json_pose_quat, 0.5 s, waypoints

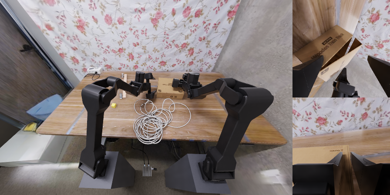R 542 -241 109, 94 -5 -34, -8 -99 -9, 15. L 512 -22 95, 66 -65 -38, 57 10 82, 86. Camera -48 24 543, 69 3 -72, 3 -100 -1
{"right": {"position": [0.542, -0.241, 0.109], "rotation": [0.012, -0.816, 0.058, -0.575], "gripper": 0.015}, "left": {"position": [0.512, -0.022, 0.095], "rotation": [0.549, 0.666, 0.497, 0.085], "gripper": 0.086}}

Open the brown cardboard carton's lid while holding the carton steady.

{"right": {"position": [0.556, -0.236, 0.119], "rotation": [0.049, -0.848, 0.094, -0.519], "gripper": 0.064}, "left": {"position": [0.510, -0.025, 0.094], "rotation": [0.549, 0.668, 0.495, 0.081]}}
